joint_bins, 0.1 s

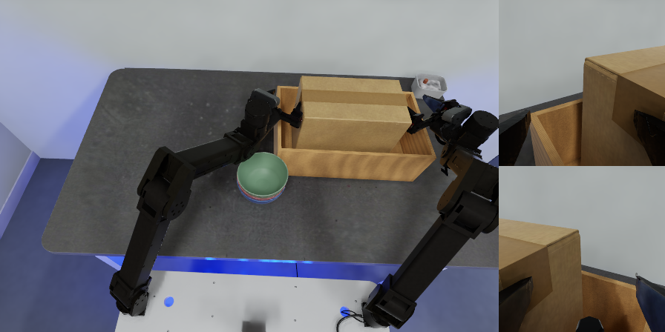R joints -30 125 87 36 -62 -2, 557 -455 196, 86 52 -4, 51 -86 -3, 87. L joints -34 129 97 29 -4 -1, 555 -70 191, 85 -52 -8, -52 -86 3, 86. Camera -85 24 824, 53 1 -85, 4 -100 2

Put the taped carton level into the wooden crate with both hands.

125 132 136 123 124 128 255 131 124 123 130 132 128 255
